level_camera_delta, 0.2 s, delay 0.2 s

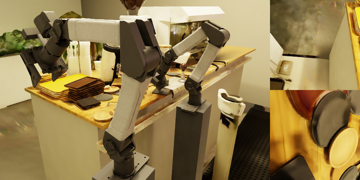R 124 442 1248, -40 85 35, -65 -53 55, 72. L -320 248 735, -63 64 44, 56 0 83, 74. Camera 481, 0 36 93, 100 0 0

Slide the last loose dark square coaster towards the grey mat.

R527518476494501492501 L500500500
